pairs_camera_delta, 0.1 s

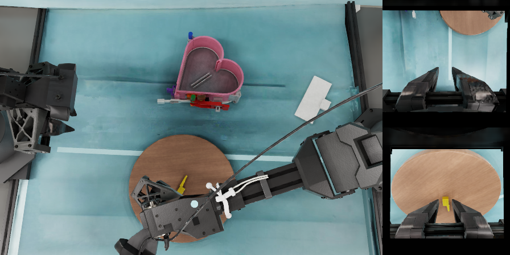R -36 159 750, 9 6 99, -85 -52 11, 26. L -228 -12 644, 38 26 89, -4 96 -27, 26. Camera 815, 4 -27 -96

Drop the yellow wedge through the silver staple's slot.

R: position x=+2 y=-3 z=+7 rotation rx=+0.1 ry=+0.2 rz=+0.6 grip=+1 | L: position x=+0 y=+0 z=+0 rotation rx=+0.0 ry=-0.1 rz=+0.0 grip=+1
